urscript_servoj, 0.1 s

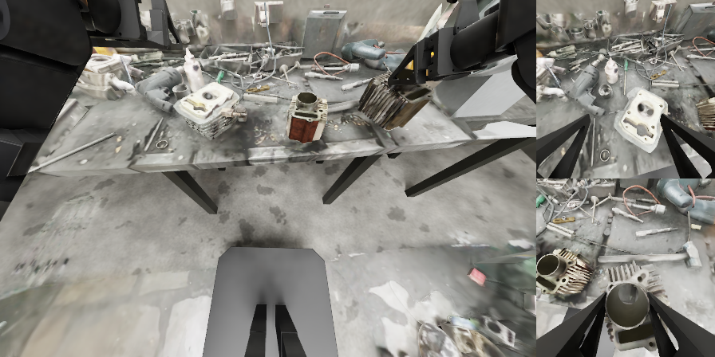R joints -63 58 49 -119 -69 -36 77, 576 -267 160, 61 17 -77, 26 -96 -1, 56. L joints 61 -48 -41 120 47 46 -89, 592 260 209, 76 -7 -65, -9 -100 1, 99. Torso joints 100. Base. Camera 215 24 333, 50 1 -87, 2 -100 1
servoj([-1.1033, 1.0155, 0.8637, -2.0708, -1.2107, -0.6355, 1.3454]) # right
rq_move(111) # right
servoj([1.0653, -0.8413, -0.7122, 2.0944, 0.8126, 0.7994, -1.5609]) # left
rq_move(3) # left
set_torso([0.100])
set_base([0.000, 0.000, 0.0000])

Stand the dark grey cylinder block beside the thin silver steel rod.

servoj([-1.1047, 1.0035, 0.8673, -2.0569, -1.1984, -0.6325, 1.3533]) # right
rq_move(215) # right
set_base([0.000, 0.000, -0.0004])
